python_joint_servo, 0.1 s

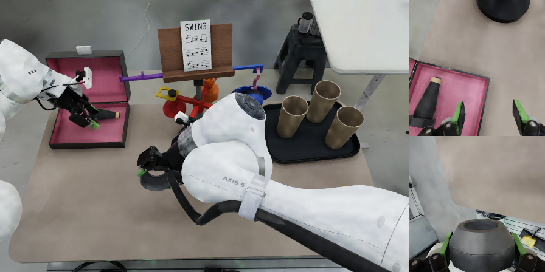R joints 22 -10 28 -122 44 134 33, 321 119 280, -5 62 -78, -12 -78 -61, 83. L joints -8 14 16 -104 -35 107 94, 600 353 155, -5 -51 -86, -94 -26 20, 70. Camera -1 -8 982, 54 0 -84, -2 -100 -1
right.servo_j([0.386, -0.168, 0.489, -2.128, 0.762, 2.340, 0.569])
right.gripper.move(0.083)
left.servo_j([-0.146, 0.240, 0.278, -1.814, -0.613, 1.873, 1.635])
left.gripper.move(0.070)

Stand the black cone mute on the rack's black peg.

right.servo_j([0.404, -0.178, 0.438, -2.137, 0.881, 2.267, 0.338])
right.gripper.move(0.043)
left.servo_j([-0.147, 0.326, 0.280, -1.703, -0.534, 1.873, 1.656])
